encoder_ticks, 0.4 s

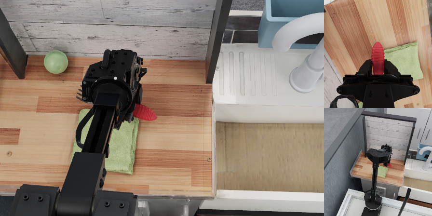R joints 0 17 17 4 54 -76, 326 4 196, -1 0 -100, -96 27 1, 23. Camera 82 -69 904, 33 3 -94, 9 -100 0
2051,2245,2245,2090,2661,1180,23

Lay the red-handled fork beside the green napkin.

2001,2195,2309,2085,2638,1338,7
